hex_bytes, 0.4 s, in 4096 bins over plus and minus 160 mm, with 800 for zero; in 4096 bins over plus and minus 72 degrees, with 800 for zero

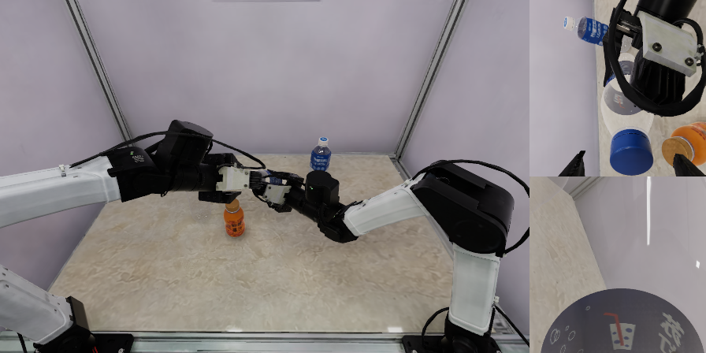R 5 478 544, -70 8 71, 36 -82 45, 56. L -70 399 463, 55 58 61, -7 75 -66, 60. Camera 652, 0 65 76, 100 1 0

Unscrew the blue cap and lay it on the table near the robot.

8008008008008008008437FC7FB8038008008005F9
